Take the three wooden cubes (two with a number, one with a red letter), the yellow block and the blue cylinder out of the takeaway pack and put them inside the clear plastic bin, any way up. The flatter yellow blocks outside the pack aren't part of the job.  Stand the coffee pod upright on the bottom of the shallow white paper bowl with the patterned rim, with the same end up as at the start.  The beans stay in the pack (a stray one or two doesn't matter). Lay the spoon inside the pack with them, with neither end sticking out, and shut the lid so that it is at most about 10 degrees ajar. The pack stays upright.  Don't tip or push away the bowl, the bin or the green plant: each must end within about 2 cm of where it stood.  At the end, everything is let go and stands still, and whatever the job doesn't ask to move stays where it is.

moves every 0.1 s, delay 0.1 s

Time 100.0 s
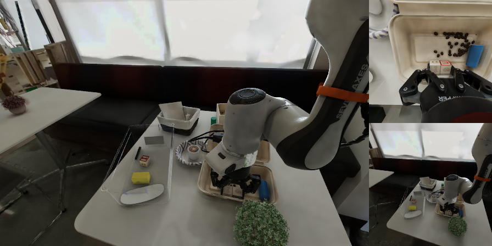C534 R534630327500600500596501473060e596470318

hold
hold
hold
hold
R501488500
R501475500
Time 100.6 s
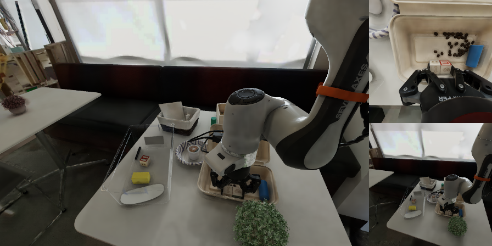C534 R534630327500600500596500473059e596470318

R499463501
R498453504501500501490
R491448511501508502490
R484446517501516502490
R477447522501521502490
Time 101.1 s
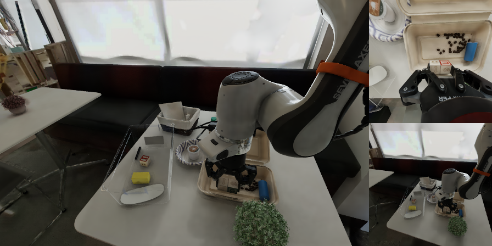C534 R530619328499600498594500466059e601465316

R470449526502524502490
R467456527502525502490
R465463526501524502490
R471473521501520502490
R469479521500520502490
